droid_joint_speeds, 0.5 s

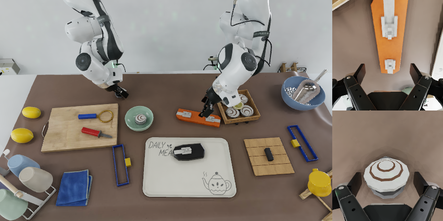R joints 27 -13 -12 -157 22 129 -139, 294 -255 16, -32 25 -91, 64 77 -1, 85. L joints -40 0 13 -131 -27 131 -78, 456 150 78, -10 -34 -94, 96 -28 1, 86. Camera 1044 -44 891, -58 3 -81, 3 100 1

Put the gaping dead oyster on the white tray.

[0.00, -0.02, 0.00, -0.01, 0.00, 0.00, 0.00, 0.04, -0.01, 0.01, 0.01, 0.00, 0.00, 0.00, -0.01, 0.02]
